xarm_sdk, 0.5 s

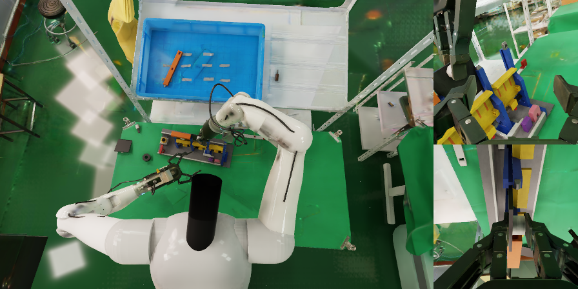R 429 28 210, 7 34 -94, -98 20 0, 18. L 324 39 198, 45 -89 -5, -86 -43 -27, 88. Camera 40 -42 1347, 30 -1 -95, -1 -100 1
right.set_servo_cartesian([429.5, 28.1, 209.6, -179.9, 20.5, -101.6])
right.set_gripper_position(159)
left.set_servo_cartesian([323.8, 39.2, 198.2, -100.0, -73.9, -143.3])
left.set_gripper_position(786)

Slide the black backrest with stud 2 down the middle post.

right.set_servo_cartesian([429.5, 27.7, 196.9, -180.0, 20.5, -101.7])
right.set_gripper_position(0)
left.set_servo_cartesian([323.7, 38.9, 198.2, -99.8, -74.0, -143.5])
left.set_gripper_position(795)
